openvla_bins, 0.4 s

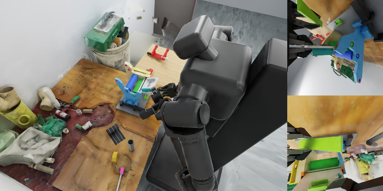R 97 -19 1172, -87 14 48, -41 -74 -54, 26. L 61 -35 1048, -22 -59 78, -45 -65 -62, 6. Camera 1028, 0 -58 -82

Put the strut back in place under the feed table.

127 129 126 83 122 166 0 128 128 128 128 128 128 0
